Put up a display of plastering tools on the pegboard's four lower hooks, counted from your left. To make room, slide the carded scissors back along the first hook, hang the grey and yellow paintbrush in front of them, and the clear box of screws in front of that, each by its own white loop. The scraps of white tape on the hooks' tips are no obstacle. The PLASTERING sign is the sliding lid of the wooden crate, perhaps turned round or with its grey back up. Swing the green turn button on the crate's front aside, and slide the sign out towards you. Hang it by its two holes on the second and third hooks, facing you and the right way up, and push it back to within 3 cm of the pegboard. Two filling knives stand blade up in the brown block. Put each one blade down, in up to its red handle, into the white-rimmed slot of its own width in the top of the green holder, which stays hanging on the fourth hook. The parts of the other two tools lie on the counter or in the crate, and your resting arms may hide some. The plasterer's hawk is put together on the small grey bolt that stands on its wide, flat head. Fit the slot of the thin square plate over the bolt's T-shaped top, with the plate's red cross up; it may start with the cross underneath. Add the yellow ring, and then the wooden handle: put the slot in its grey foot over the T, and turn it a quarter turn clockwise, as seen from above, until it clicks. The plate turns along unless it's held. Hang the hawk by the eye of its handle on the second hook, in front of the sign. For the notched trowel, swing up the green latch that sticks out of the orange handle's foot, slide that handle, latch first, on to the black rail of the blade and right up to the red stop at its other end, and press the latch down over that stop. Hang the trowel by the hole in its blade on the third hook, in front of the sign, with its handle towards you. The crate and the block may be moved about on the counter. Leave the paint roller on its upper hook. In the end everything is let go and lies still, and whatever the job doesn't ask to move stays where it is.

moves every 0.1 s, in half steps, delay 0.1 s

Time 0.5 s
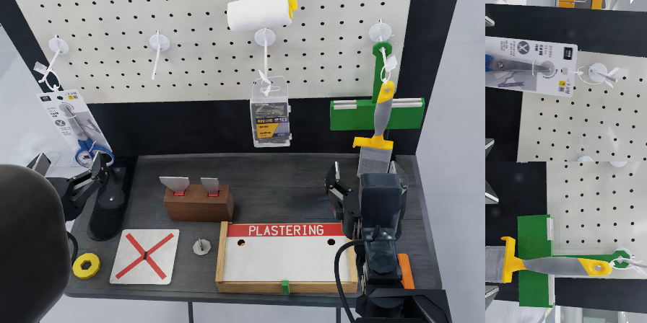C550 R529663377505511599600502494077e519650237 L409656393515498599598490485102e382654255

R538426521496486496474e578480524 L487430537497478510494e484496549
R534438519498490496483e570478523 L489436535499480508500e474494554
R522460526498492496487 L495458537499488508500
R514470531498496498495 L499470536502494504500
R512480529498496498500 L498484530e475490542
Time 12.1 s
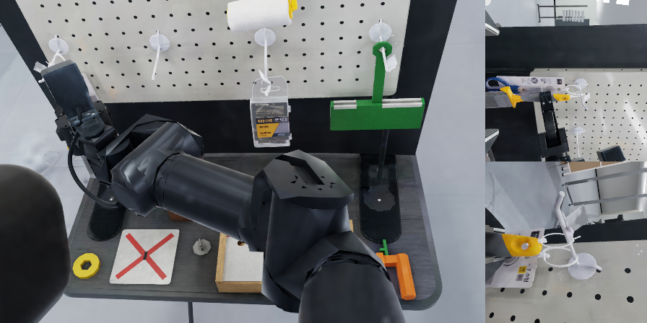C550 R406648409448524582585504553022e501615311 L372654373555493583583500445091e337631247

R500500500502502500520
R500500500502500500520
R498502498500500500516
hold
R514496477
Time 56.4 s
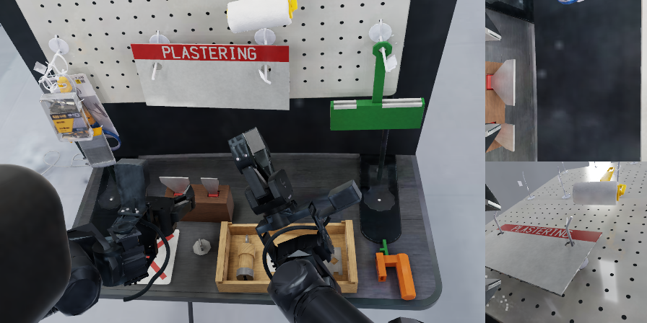C550 R480648386465435568524564573069e523642280 L441694393511545589599500487083e371642294

R483476493486524477500
R483476493486524477500
R481474493486524475495
R484474495486524475495
R484470497488524475495 L502500504492500501500
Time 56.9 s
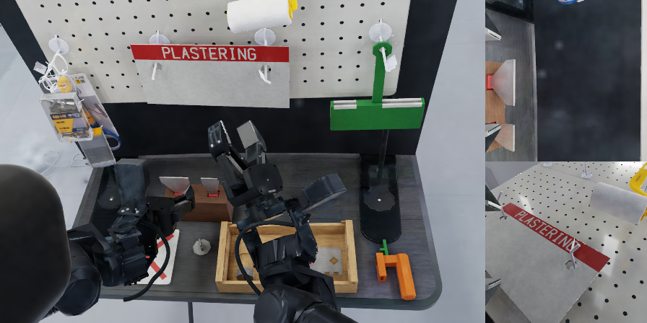C550 R477643386470454583554564555067e531641276 L441694393511545589599500487083e371642294

R484470497486524475500 L502500506486500501500
R486468499486524477500 L503492518484500501500
R486466499488524477500 L504494522484502503500
R486470501490522479500 L504500530490500503500
R488474501491516483500 L505506532
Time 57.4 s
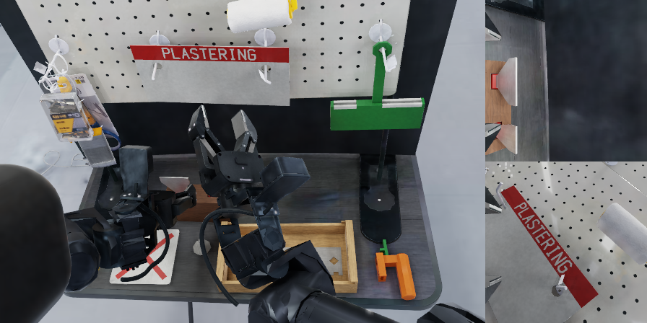C550 R474637386482469593576556533064e537637279 L442695394511556582599500487083e372640297

R492480501493512487500 L506510526
R496486500497508492500 L503506518
R498490500498506494500 L503504516
R498494500498504494500 L503506514
R498490498500504496500 L505506514
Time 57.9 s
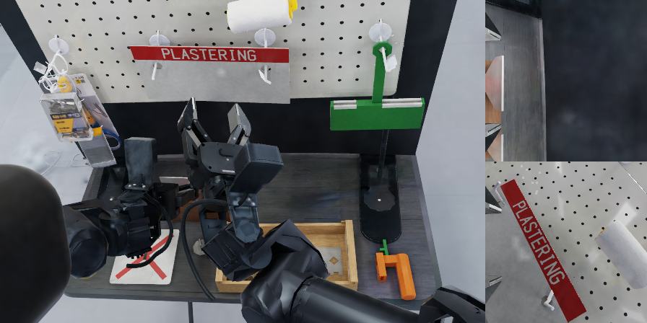C550 R472633386489477597585549521064e539634282 L442698400510557581599501487083e376639301

R500494500498506496500 L505506514
R498492500498506494500 L505506516
R496490500498504496500 L503504514
R498492500 L503500508500500500463
L502498504500502500463
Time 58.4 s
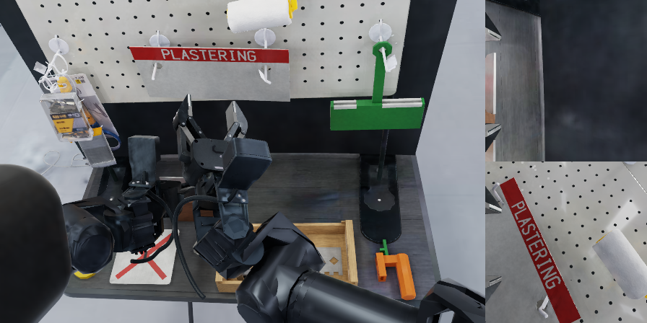C550 R471632386492480598587546517064e539633283 L442699403510557581599501487079e379638302

L502498502500502500473
L500500502500500500488
L500498502500500500488
L500500500500500500488
L500498500
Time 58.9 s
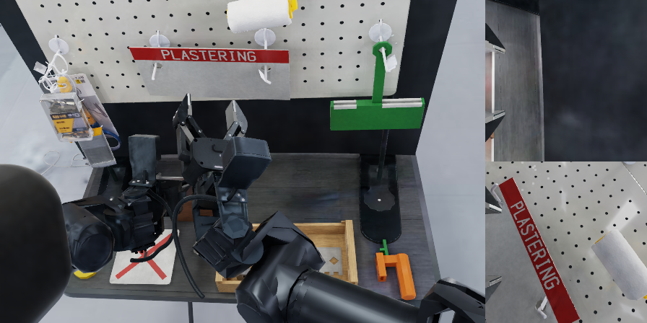C550 R471631386492480598587546517064e539633283 L443699403511557581599500487060e379638302

hold
hold
hold
hold
hold
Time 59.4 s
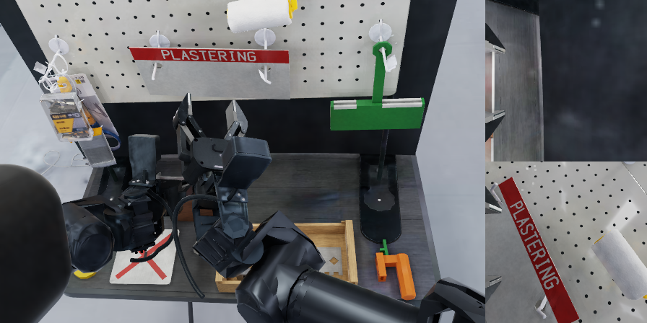C550 R471631386492480598587546516064e539633283 L443699403511557581599500487060e379638302

hold
hold
hold
hold
hold
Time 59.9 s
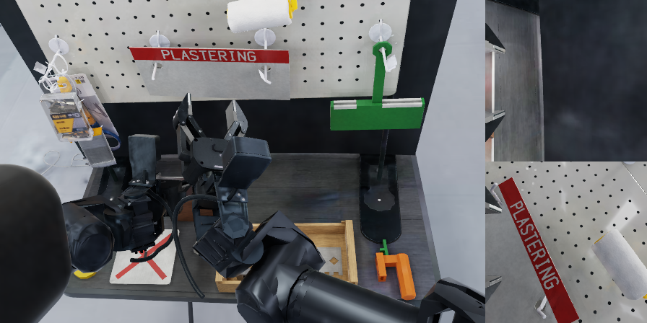C550 R471631386492480598587546516064e539633283 L443699403511557581599500487060e379638302

hold
hold
hold
hold
hold
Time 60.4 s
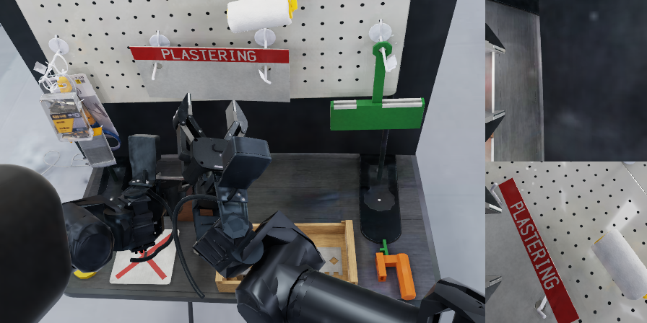C550 R471631386492480598587546516064e539633283 L443699403511557581599500487060e379638302

hold
hold
hold
hold
hold
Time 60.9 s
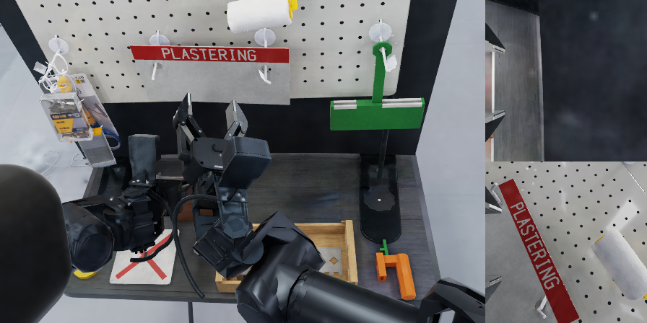C550 R471631386492480598587546516064e539633283 L443699403511557581599500487060e379638302

hold
hold
hold
hold
hold
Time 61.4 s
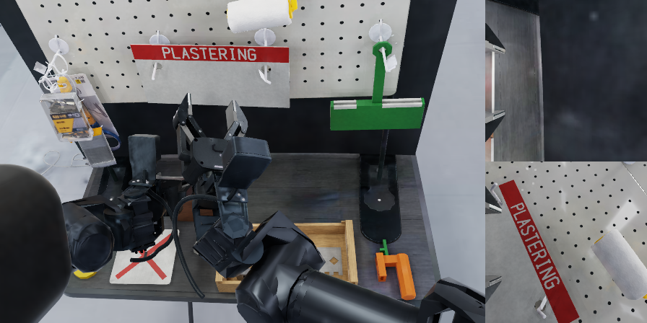C550 R471631386492480598587546516064e539633283 L443699403511557581599500487060e379638302

hold
hold
hold
hold
hold
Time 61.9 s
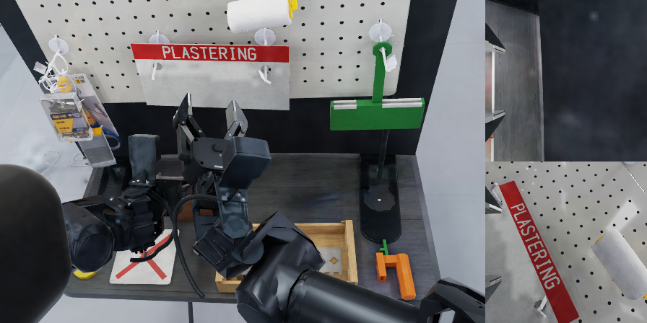C550 R471631386492480598587546516064e539633283 L443699403511557581599500487060e379638302

hold
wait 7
R500500506499504492500
R501498512497506484500
R501492518494510478500
R500490520494512474500
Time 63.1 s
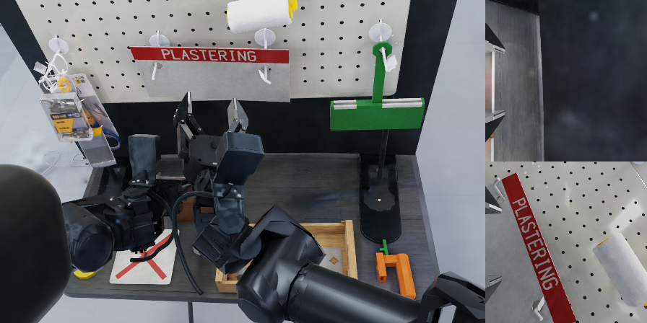C550 R471632388495482598591540512064e539632284 L443699403511557581599500487060e379638302

R498488522492514471500
R498488524492514469500
R496484524494512468500
R498488524494514470500
R496488520494512476500
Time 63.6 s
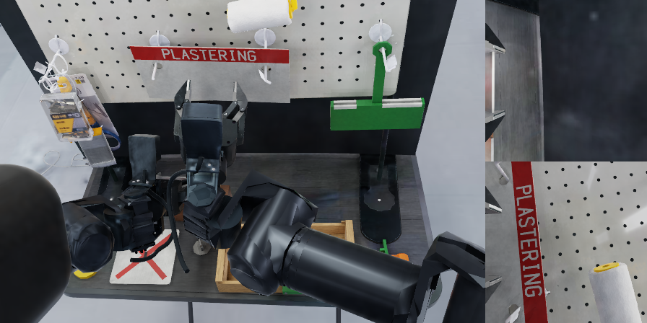C550 R472630394505490599599514497064e540627291 L443699403511557581599500487060e379638302

R493490519494508478500
R496492526495504486500
R497494534497502492500
R499496540
R499496540e477504510
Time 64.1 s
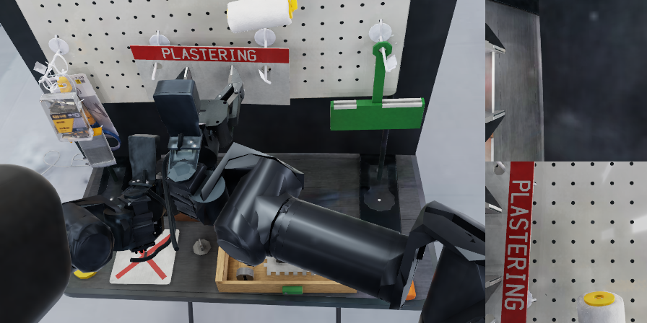C550 R472629400509493599600500491064e538623296 L443699403511557581599500487060e379638302

R501496542e477506510 L500476500
R503500540 L500450500
R503504538 L500426506
R501498536 L498422506
R500498528 L498434506
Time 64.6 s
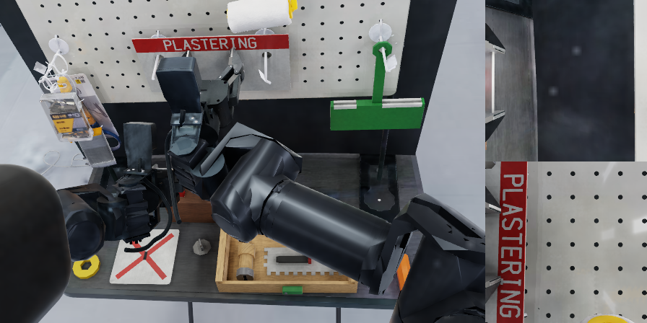C550 R472628409509493599600499491064e532623299 L443692402510558581599501487060e376637303

R499502492502498498500 L498436504
R497508460503496492500 L500430502
R497514460501496492500 L500440504
R494520450501494490500 L504466500501500490490
R495518434503494488500 L507488491499500482490
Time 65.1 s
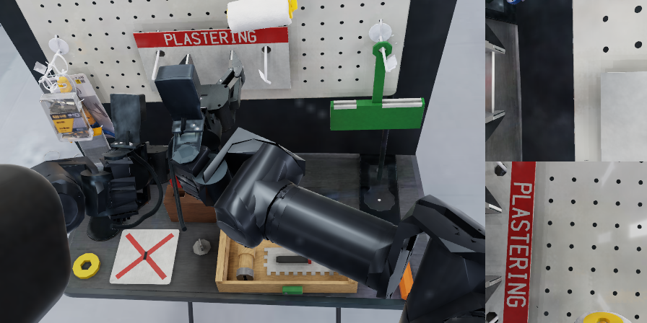C550 R472628406507490599600495492064e535623298 L443675403511557581599499487060e371633305

R493524430503492488500 L507496489497500482490
R493526432503492482500 L509500485496498480490
R496532430502492474500 L513498483498498474490
R497528440500494478500e530506470 L511504481496500476490
R503532456498496474494e522504476 L510504479496500472490
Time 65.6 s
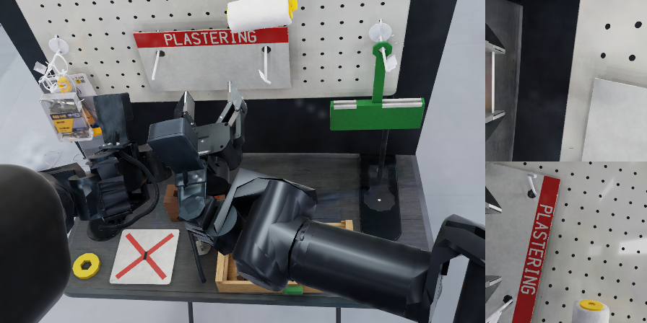C550 R472632390500486599598478497064e544623292 L446672400522556580597481487060e369636301

R507536465497498466494 L516498477495498464490
R510540469497500462494 L518502471493498462490
R508536471499500462500 L518504471493500462490
R508534471499498462500 L516502473495500460490
R508536471499498460500 L516502473495498460490
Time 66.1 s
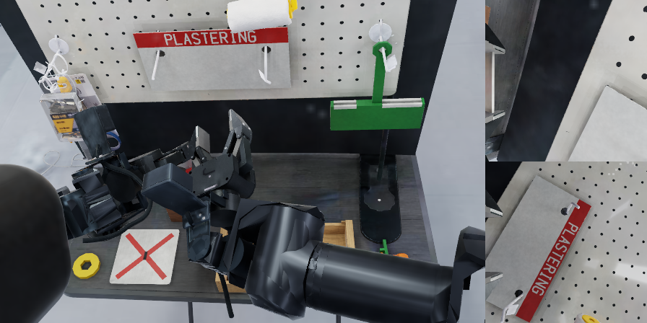C550 R474641382495488599586449498056e549621289 L451671395539549578586450488060e367640294

R508536469499498460500 L516504471493498462490
R508536469499500462500 L520502468493498462490
R508536471499500462500 L520500470493498460490
R506536471497498462500 L520502470493500460490
R508534471497498462494e504502494 L518502473495498462490
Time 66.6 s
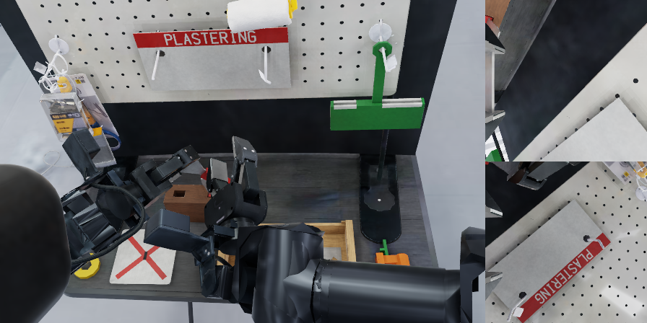C550 R477649375491491599563423498056e551619288 L456669389553536577564423492060e367645285

R508534469499498462494e501506492 L518500473495498462490e520524454
R509540467497500462495 L522502470493500460490
R507544467497500460500 L520502472493498460490
R506538469499498462500 L518502473493498462490
R502534472497498466500 L516502475493498464490
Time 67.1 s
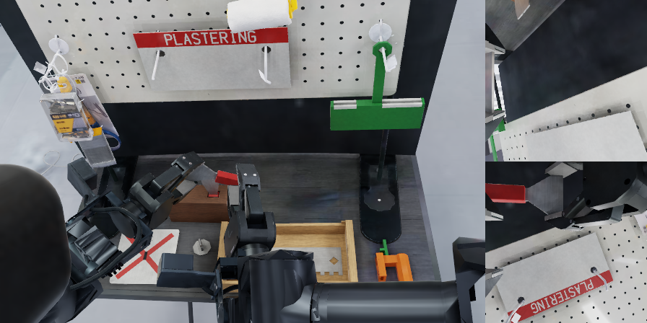C550 R480657369489494599536407499050e551619288 L460667383562520576537407494060e371649276

R500524480498498478500 L509504483496498476490
R499518484499498482500 L507506487497498482490
R503518486499500482500 L507502489497498482490
R501518486499498484500 L507502487497500482490
R499514488499498486500 L505502490497500484490
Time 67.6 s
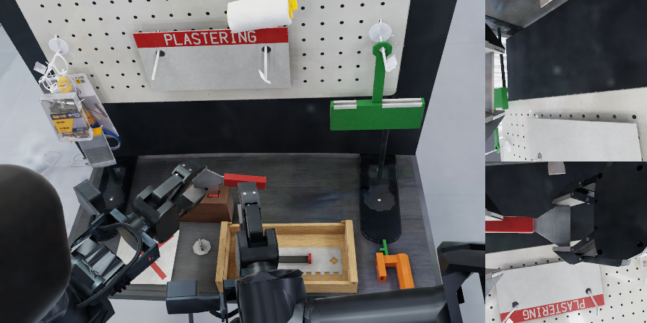C550 R481662364488498599514401499050e550619289 L464666379565508576515401497060e374652271

R499510492499498490500 L504504494497498492490
R497510492499498492500 L506502494497498492490
R501512490499500488500 L505500492499500488490e496498502
R501514490499500486500 L505500492499500486490e494498502
R499512492499500492500 L504504494497500492490
